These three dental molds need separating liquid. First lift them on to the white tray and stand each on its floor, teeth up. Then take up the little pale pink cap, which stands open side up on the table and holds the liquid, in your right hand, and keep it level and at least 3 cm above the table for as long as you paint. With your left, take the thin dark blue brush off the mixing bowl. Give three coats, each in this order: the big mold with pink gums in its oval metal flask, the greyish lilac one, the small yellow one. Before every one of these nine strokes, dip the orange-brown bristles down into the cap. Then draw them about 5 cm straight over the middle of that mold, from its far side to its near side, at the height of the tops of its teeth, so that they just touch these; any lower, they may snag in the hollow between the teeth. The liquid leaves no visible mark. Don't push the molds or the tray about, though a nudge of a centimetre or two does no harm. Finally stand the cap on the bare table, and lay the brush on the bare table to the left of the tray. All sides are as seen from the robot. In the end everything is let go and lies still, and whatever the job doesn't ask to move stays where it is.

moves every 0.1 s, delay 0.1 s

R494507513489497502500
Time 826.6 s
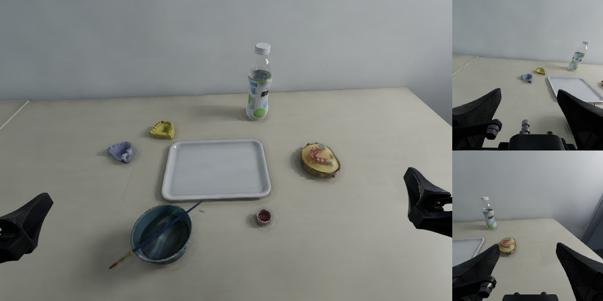C545 R579567300513517598599496488100 L423572296504526597600491498100

R489514526479493504500
R487513531477493503500
R487508531481493502500
R488510531483494501500
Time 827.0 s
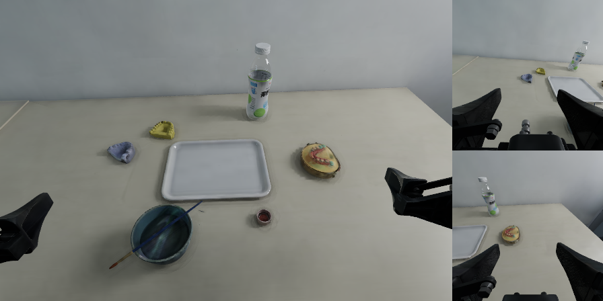C545 R576574307505543590600498495100 L423572296504526597600491498100

R488512532483495501500
R484521539478495502500
R480529546473496503500
R478533552471496502500
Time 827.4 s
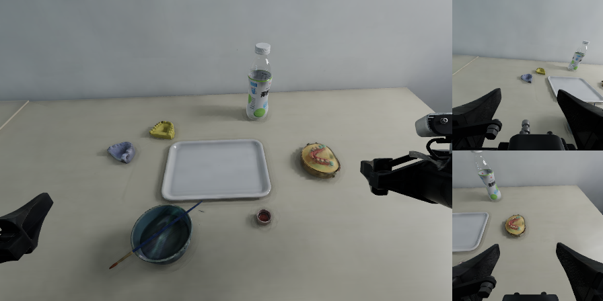C545 R572580317500563578600500500100 L423572296504526597600491498100

R478535553471497501500
R478536553472497499500
R477536552473497499500
R481531545476498498500
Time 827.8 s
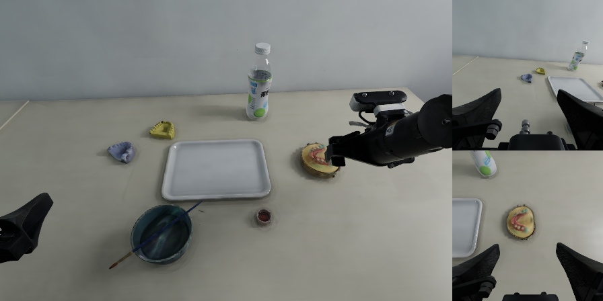C545 R565593335497585552600501504100 L423572296504526597600491498100

R485526537478499498500
R492516520485500498500
R496508508492500499500
R498502501497500500500
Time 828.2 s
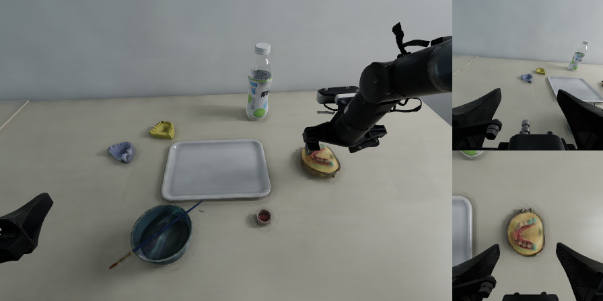C545 R561600346498595532600500505100 L423572296504526597600491498100

R498500501
R498500501
R498500501
hold
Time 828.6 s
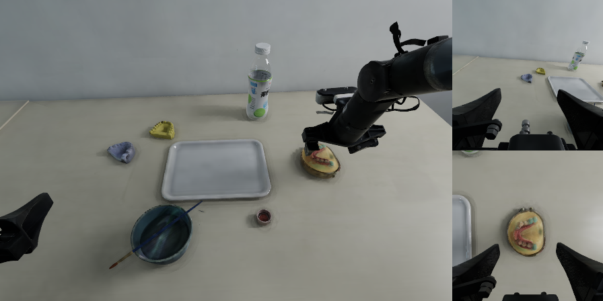C545 R561601346499595531600500505100 L423572296504526597600491498100

hold
hold
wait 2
R499508507501500500500
R497517514503499501500
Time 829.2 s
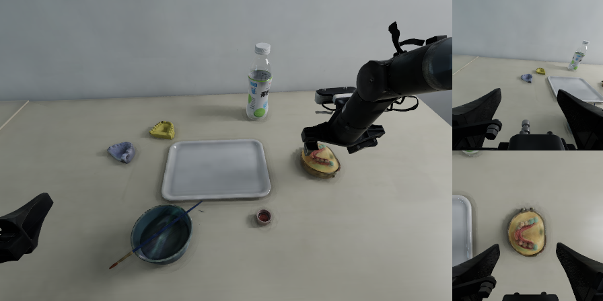C545 R560601346498595530600500505100 L423572296504526597600491498100

R497524517503499501500
R498525517504499500500
R500521515503499500500
R502517513503500499500
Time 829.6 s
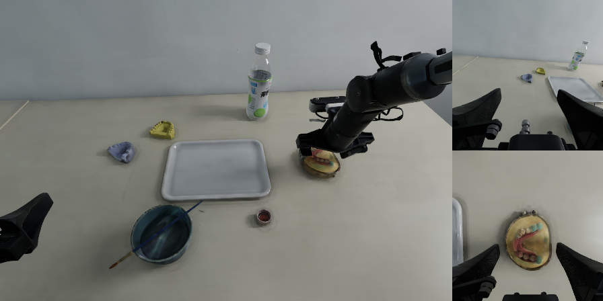C545 R560609350498595531600501505100 L423572296504526597600491498100

R502512510
R502508508
R502503506503499499470
R502500506502499499470
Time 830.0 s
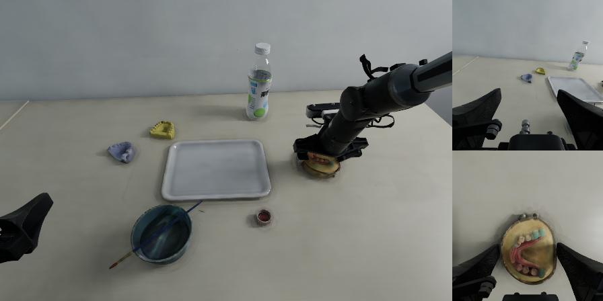C545 R560614352498595531600501505090 L423572296504526597600491498100

R502498505502499500481
R502498505502499500481
R501499504502499500481
R501487502
R501475501501500500490
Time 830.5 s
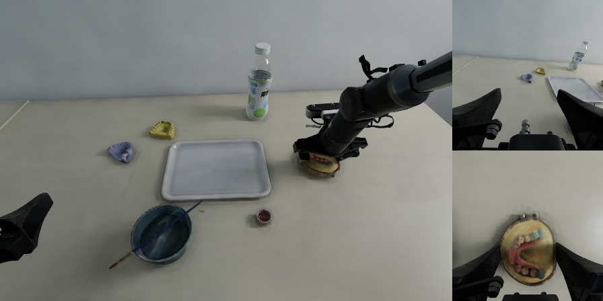C545 R560614352498595531600500505090 L423572296504526597600491498100

R500467499
R498459500500500500490
R497463506503500501490
R497471509505500501490
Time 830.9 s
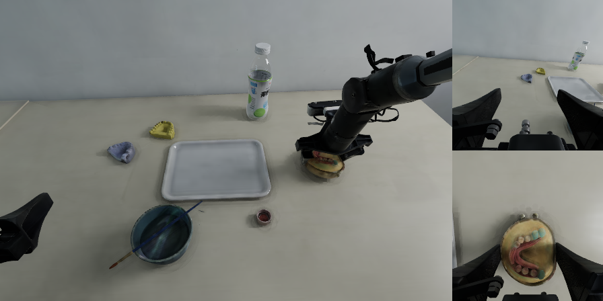C545 R560610349499597525600499505090 L423572296504526597600491498100

R498478509506500501490
R498482508506500501490
R498482508506500501490
R498482508506500501490
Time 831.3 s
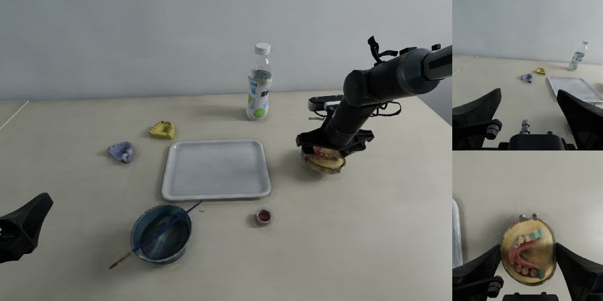C545 R560608349499597526600500505090 L423572296504526597600491498100

R499485507505500501490
R499490506503500501490
R499495504
R499497503
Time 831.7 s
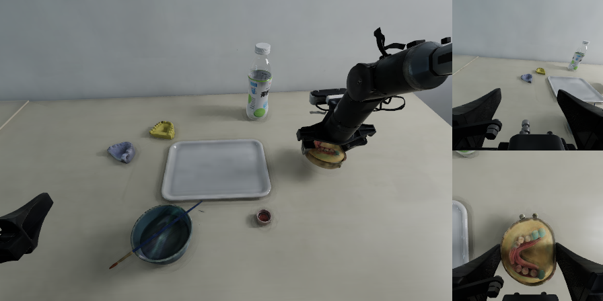C545 R560604351498595530600500505090 L423572296504526597600491498100

hold
hold
hold
hold
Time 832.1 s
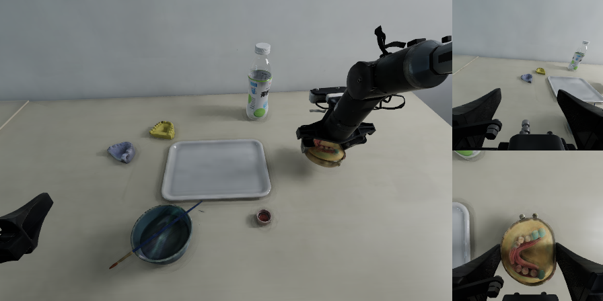C545 R559604351498595530600500505090 L423572296504526597600491498100

hold
R483502499499493500490
R465504499499487499490
R442502500499480499490
R428502501499476500490
R422501501499475500490
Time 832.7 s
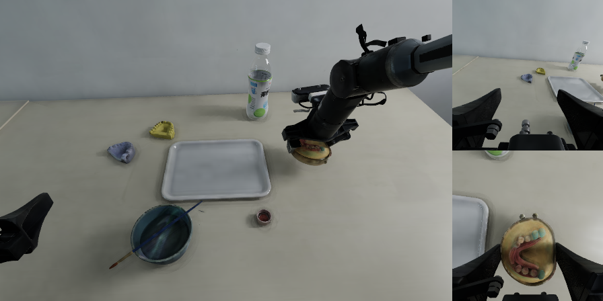C545 R544603353492595530597500525090 L423572296504526597600491498100

R421501501499475500490
R422501501499476499490
R423501500499477499490
R439514501500482499490
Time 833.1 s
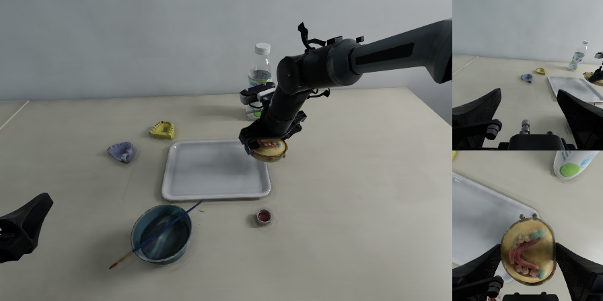C545 R521602354485595527588500548090 L423572296504526597600491498100

R455527502500486500490
R479534500499493500490
R496534499499497499490
R502525500
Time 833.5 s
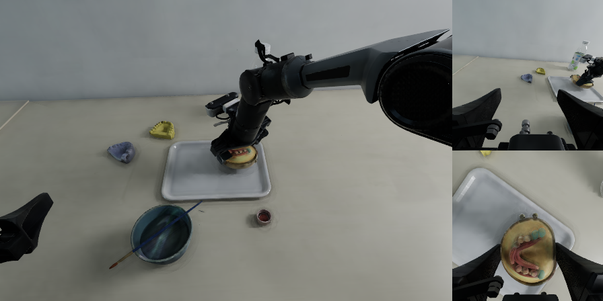C545 R506609354481595524579500562090 L423572296504526597600491498100

R503518500
R502513500
R502511500
R502509499
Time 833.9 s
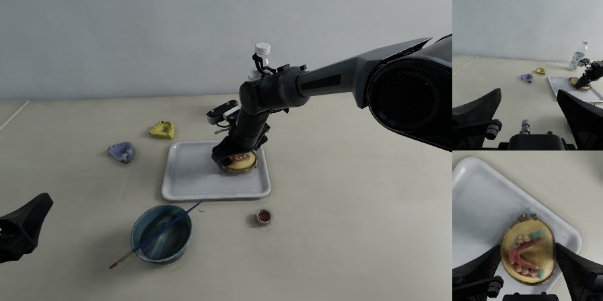C545 R506613354481595524578500562090 L423572296504526597600491498100

R502508499
R503508498499501499514 L500502510492500503500
R503508498499501499510 L500504520484500506500
R509493495498501499507 L500506531480501508500
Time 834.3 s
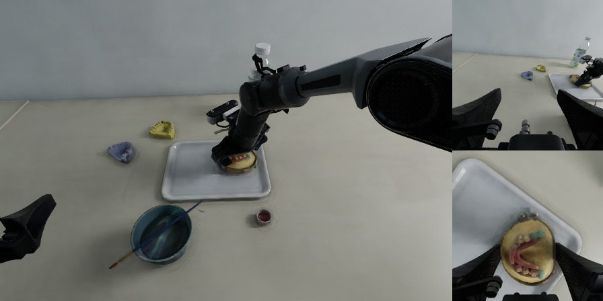C545 R506613354480595526578500562095 L423574297504533594600492499100

R516481489497501497500 L500506538479503510500
R526475477496497498500 L500510545479505511500
R534476466496493499500 L500513550479507511500
R546489455495488498488 L500520558477510511500
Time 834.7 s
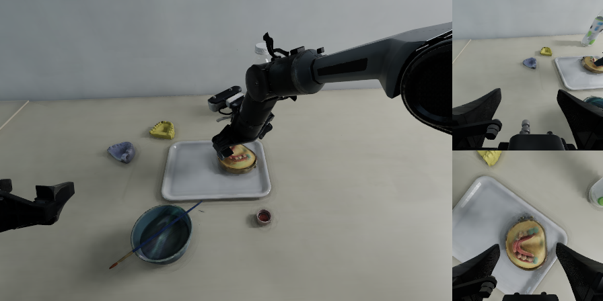C545 R508602353477593529577499564099 L424579308501558581600504496100

R553500448494485498488 L501526564475513510500
R558506444495482498486 L501528569475516509500
R558507443497480499491 L501530569475518508500
R557506441498480501488 L502530568476520505500
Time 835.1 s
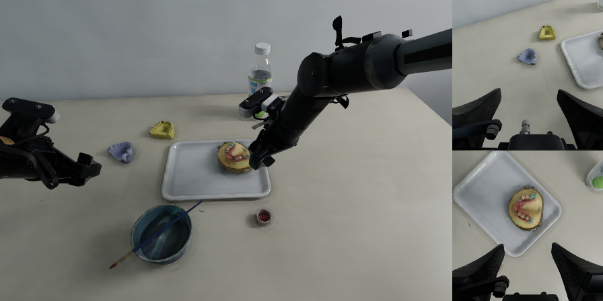C545 R525596338473593523565501576081 L424588329504580559597512477100

R555505438498481503491 L502530567477520502500
R545503448500482505491 L502526556479521499500
R534502456502482506495 L502522546481521498500
R518504470500487505500 L502514524487514498500
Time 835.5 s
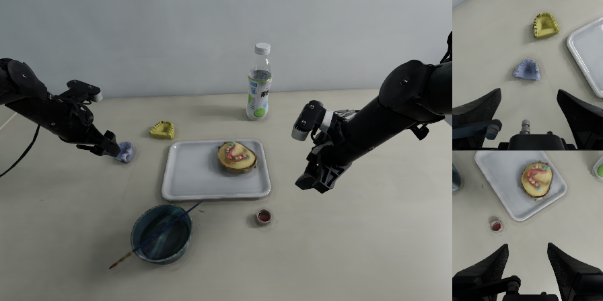C545 R544593322463590523547497588067 L424598354514593533587505450100

R506507479497493503500 L502507509493507498500
R500509484495498502500 L501503500496502499500
R499510486494499501500
R500510486493499501500
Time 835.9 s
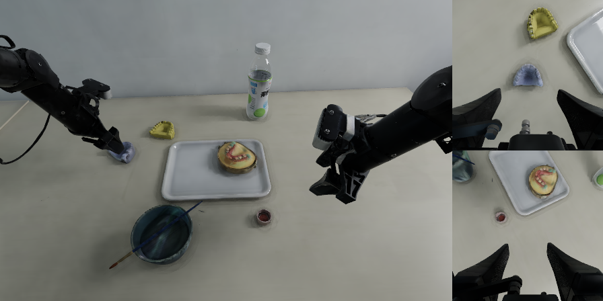C545 R545592320460589523541495591067 L425600356516595526583501445100

R500510487493500501500
R500509489494500501500
R499507492495500501500
R499505496497500501500
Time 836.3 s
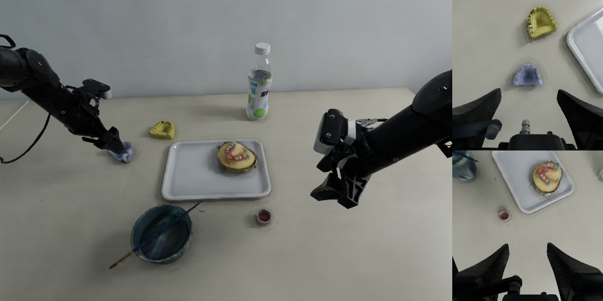C545 R545594318459589520541499591067 L425600356516595525583500445100

R500503498
hold
hold
hold
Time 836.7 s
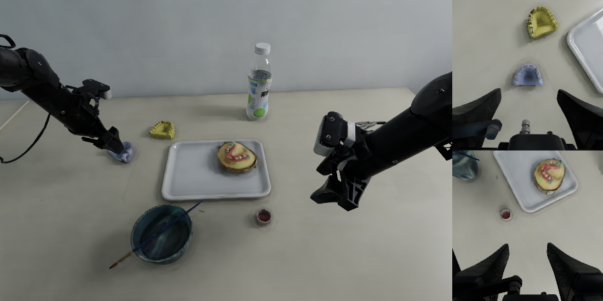C545 R545595317459589518541500591067 L425600356516595525583500445100

hold
L504511506502500500500
L507521512
L508528515503500500493
L508530515503500500493
L508524513503501500500
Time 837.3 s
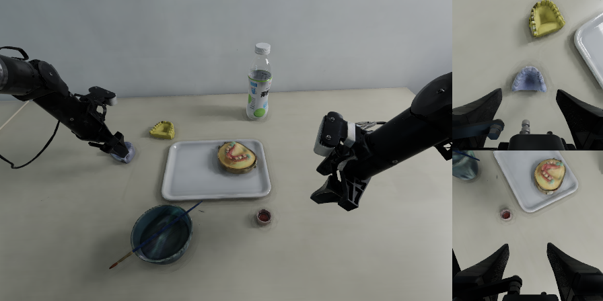C545 R545595317459589518541500591067 L426608359517595526584500446094

L507519511503501501500
L506513509503501501500
L505508508503501501500
L503503506503501501465
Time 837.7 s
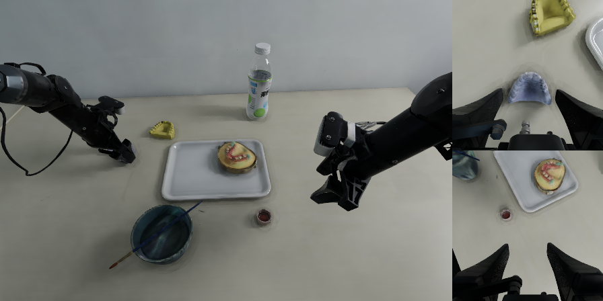C545 R545595317459589518541500591067 L427614361517595526584500446094

L503500505502501501465
L503499504502501500480
L503499504502501500487
L503499503502501501487
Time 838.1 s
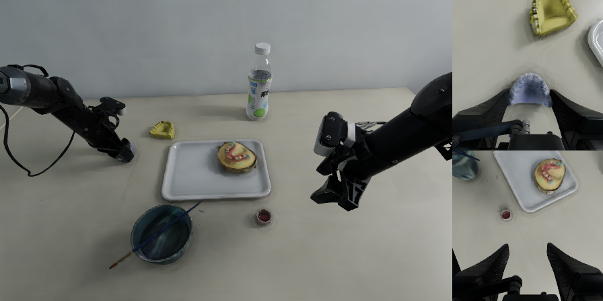C545 R545595317459589518541500591067 L427615361517595527584500446072

L502499503502500501487
L501487501501501501490
L499475498
L498467497499500500490
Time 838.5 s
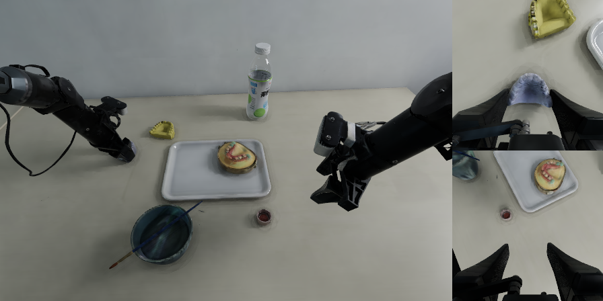C545 R545595317459589518541500591067 L428614361517595527584501445072

L497462499
L497473499
L497484498
L497492498
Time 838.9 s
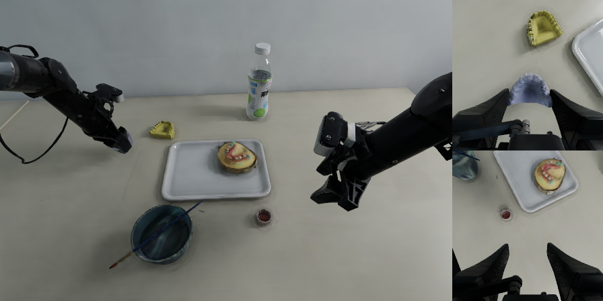C545 R545595317459589518541500591067 L428605361517595527583500444072

L497494498
L497493499
L497493499
L498494500
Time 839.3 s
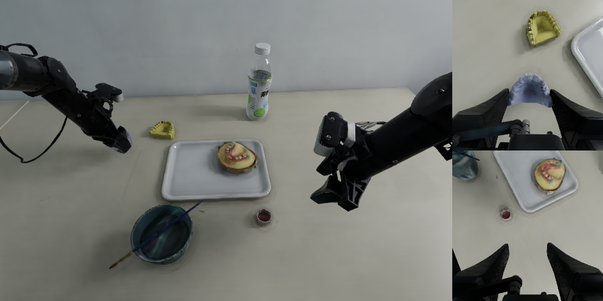C545 R545595317459589518541500591067 L428605361517595526583500444072

L498496500
L498498500
hold
hold
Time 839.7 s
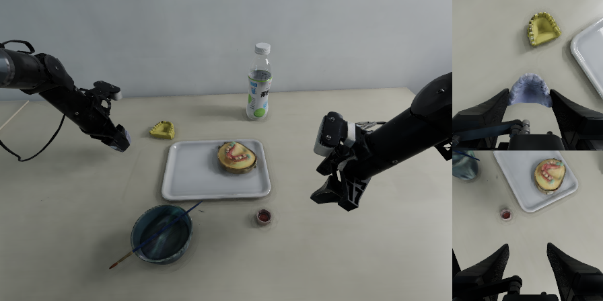C545 R545595317459589518541500591067 L428604361517595527583501445072

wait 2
L517501494500492499490
L533502488500485499490
L554502480500482499490
L567502475500484499490
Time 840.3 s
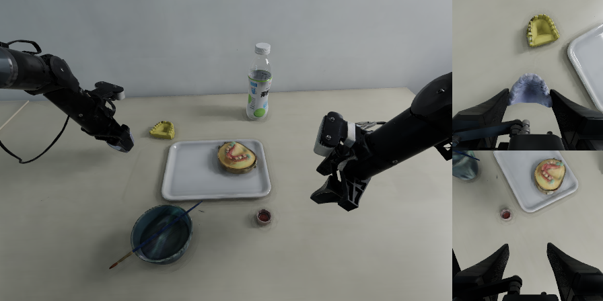C545 R545595317459589518541500591067 L435603358513595528590500456072

L572501472500486499490
L572500472501487498490
L571501471500486499490
L571503471499486499490
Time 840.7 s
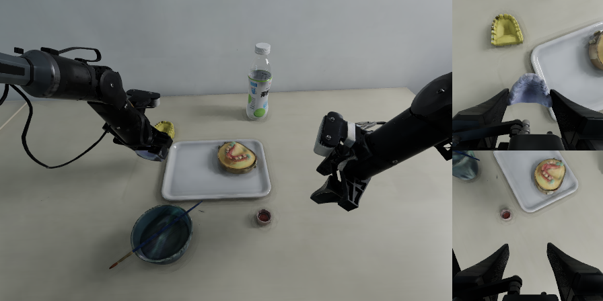C545 R545595317459589518541500591067 L459603348509595529596500471072

L571503471499485500490
L571501471500485500490
L570503471500486500490
L569504470499487500490
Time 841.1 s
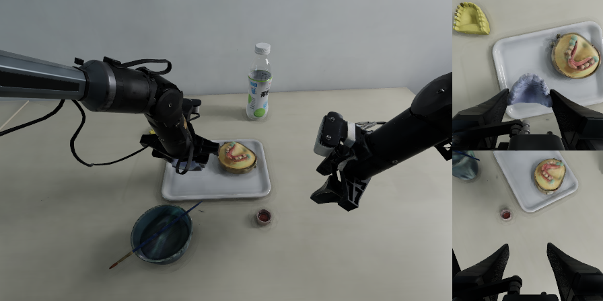C545 R545595317459589518541500591067 L481602340504595530599500484072

L555517478500489499490
L541530485500492499490
L519535491500495500490
L505534495499498501490
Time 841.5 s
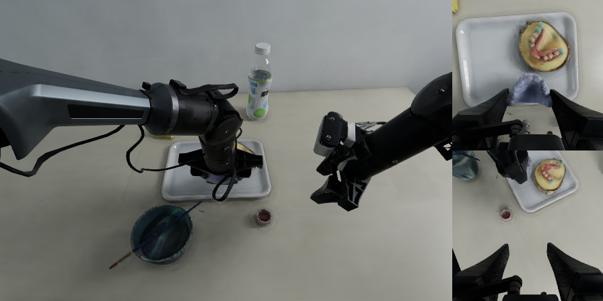C545 R545595317459589518541500591067 L498607332501595530600500496072

L501525497
L501520497
L501516498
L501513498
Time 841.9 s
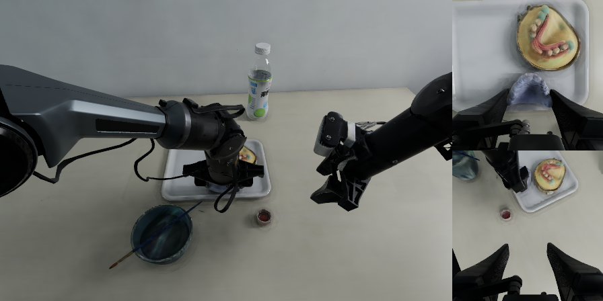C545 R545595317459589518541500591067 L499613332501595530600500498072

L500511497
L500510497
L500510497500502501514
L500510496500501501510
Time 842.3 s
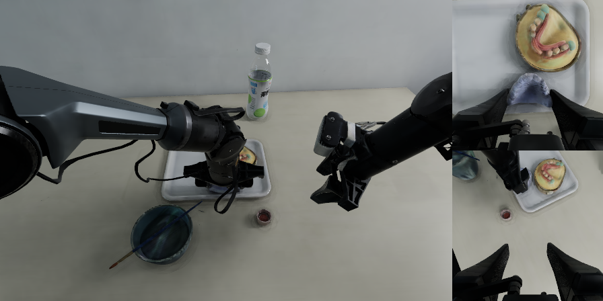C545 R545595317459589518541500591067 L499613332501595531600499498075

L500510496499501501506
L499508497
L499506497
L500503498
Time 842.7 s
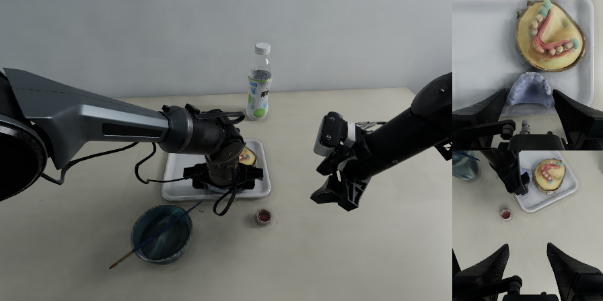C545 R545595317459589518541500591067 L499615332501595531600500498082

L500486492
L499470486499500500500
L485461500
L471459516
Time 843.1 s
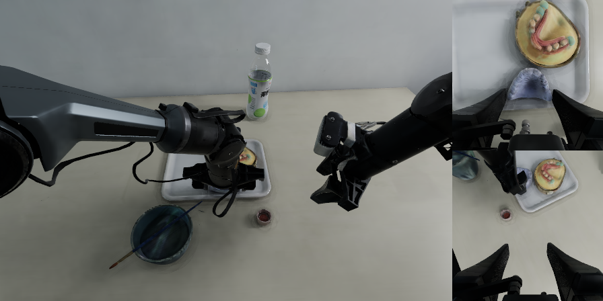C545 R545595317459589518541500591067 L499609330501595531600500496082

L456473537499500502505
L447485551499501502505
L445490558499502502507
L446492559499504501505
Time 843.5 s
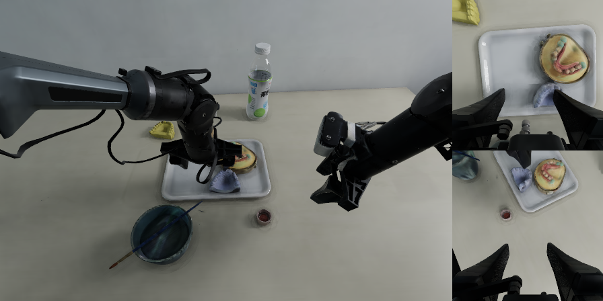C545 R545595317459589518541500591067 L485604342500595530600502496087

L446493558499505501506
L446494557500505500505
L446493556501504499506
L446493555501504499500
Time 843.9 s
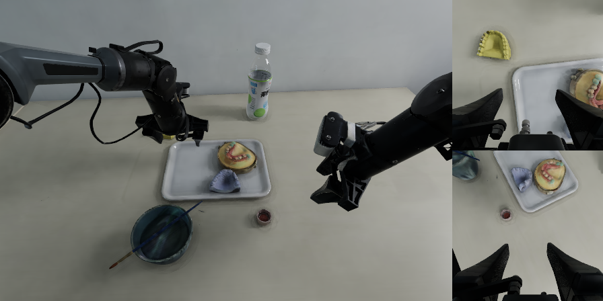C545 R545595317459589518541500591067 L468603362501595530600502491095

L454490547501505499500
L461488539502507499500
L477490522501505499500
L491493509500503499500
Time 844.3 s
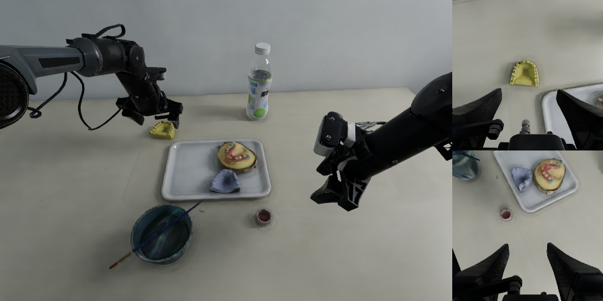C545 R545595317459589518541500591067 L451601378503595532599502484098

L497495502
L501496500
L501496500
L501495500
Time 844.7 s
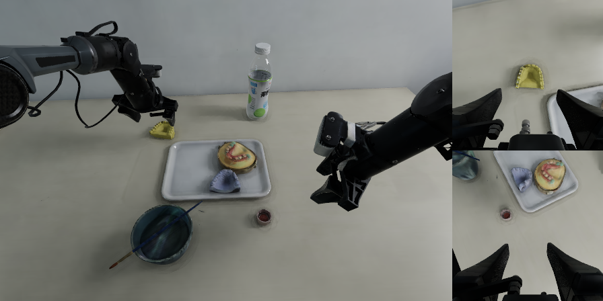C545 R545595317459589518541500591067 L451601379504595531599501484098

L501496500
L501497500
L500498501
hold
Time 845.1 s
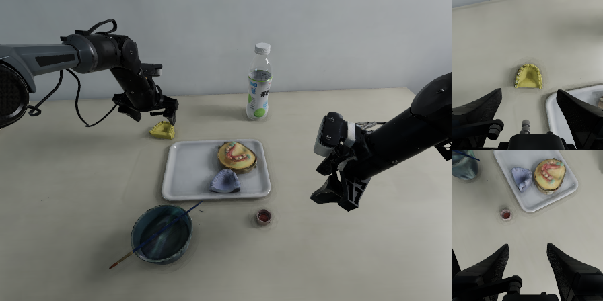C545 R545595317459589518541500591067 L451600379505595531599500484098

hold
hold
hold
L501510506501500500500
L502519511503501499500
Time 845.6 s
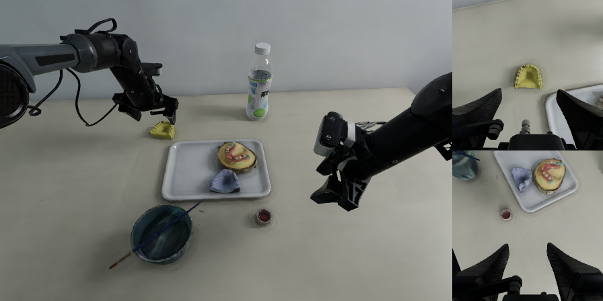C545 R545595317459589518541500591067 L451600379505595531599500484098

L503527514503501499491
L503531515502501499491
L502527512501500500495
L501521511
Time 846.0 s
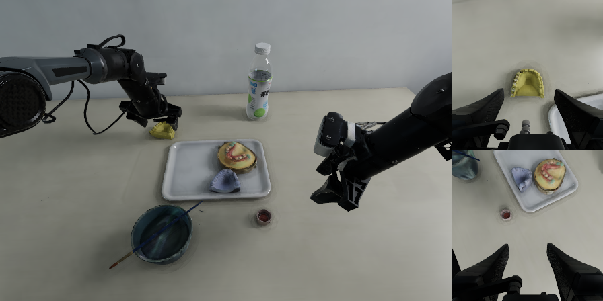C545 R545595317459589518541500591067 L452609382505595531598500483090

L501512509
L501508509
L501503507503500500466
L501501505503500500466
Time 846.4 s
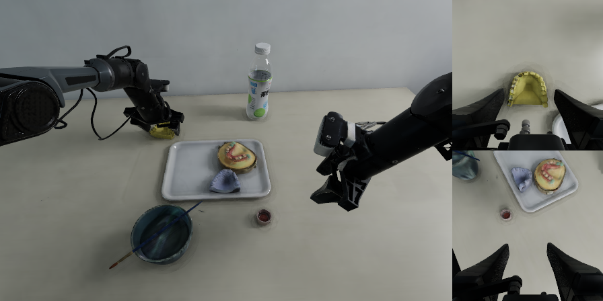C545 R545595317459589518541500591067 L452614383505595531598500483082

L500500504502500500481
L500500503502500500489
L500500503502500500489
L500500503501500500489
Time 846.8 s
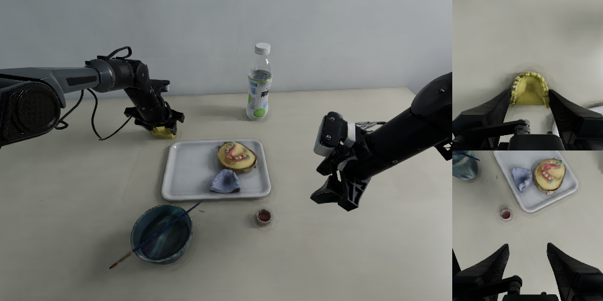C545 R545595317459589518541500591067 L453614384506595532598500483067

L499488500
L498475498
L498468498499500501490
L499462499
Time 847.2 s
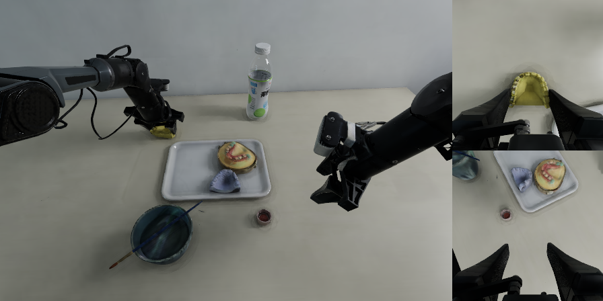C545 R545595317459589518541500591067 L453612383506595531598500483067

L499471500
L498482499
L498491499
L498493499
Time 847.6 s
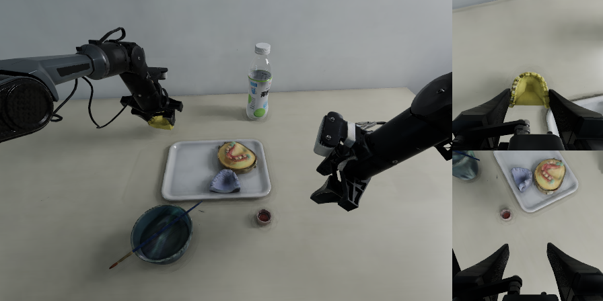C545 R545595317459589518541500591067 L453605384506595531598500482067

L498493499
L499493499
L499494500
L499496500
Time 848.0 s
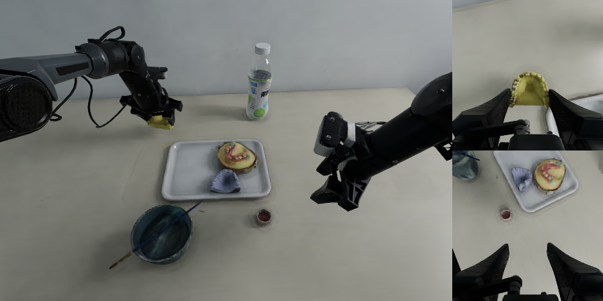C545 R545595317459589518541500591067 L453604383505595531598500482067

L499497501
L499498501
hold
hold
